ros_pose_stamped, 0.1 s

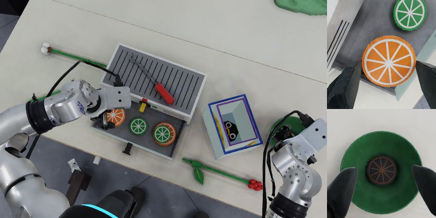R 394 -270 75, 60 -24 -77, -40 -91 -2, 64. L 253 178 57, 11 -27 -96, -83 -56 6, 61. Camera 135 -28 827, 24 11 -96, 44 -90 0
right_pose: {position: {x: 0.3938, y: -0.2696, z: 0.0751}, orientation: {x: 0.918, y: -0.198, z: 0.337, w: 0.060}}
right_gripper: {position: 0.0643}
left_pose: {position: {x: 0.2527, y: 0.1777, z: 0.0573}, orientation: {x: 0.875, y: -0.462, z: 0.113, w: 0.094}}
left_gripper: {position: 0.0610}

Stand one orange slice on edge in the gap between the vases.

right_pose: {position: {x: 0.3868, y: -0.2577, z: 0.1016}, orientation: {x: 0.923, y: -0.132, z: 0.359, w: -0.025}}
right_gripper: {position: 0.0652}
left_pose: {position: {x: 0.2448, y: 0.1572, z: 0.0784}, orientation: {x: 0.869, y: -0.437, z: 0.130, w: 0.190}}
left_gripper: {position: 0.0546}
